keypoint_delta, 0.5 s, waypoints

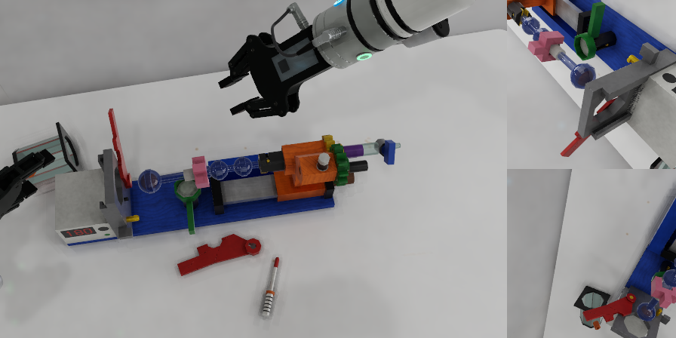R -18 524 363, -67 74 8, 40 45 -80, 25. L -288 664 330, 39 54 75, -55 79 -28, 61. Camera 785, 0 89 46, 100 0 0

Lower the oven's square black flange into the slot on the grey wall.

R500500500498498503502502496 L488525504489519482416508536
